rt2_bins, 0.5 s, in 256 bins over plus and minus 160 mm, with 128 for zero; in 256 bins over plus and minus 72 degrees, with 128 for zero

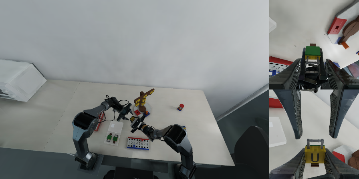R 313 49 67, 63 67 -40, 78 -54 32, 33. L 318 77 105, -4 -57 -82, 79 -52 32, 49. Camera -56 18 917, 63 4 -78, 10 -100 2

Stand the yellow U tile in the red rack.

0 128 128 128 128 128 128 196 128 125 123 128 128 128 127
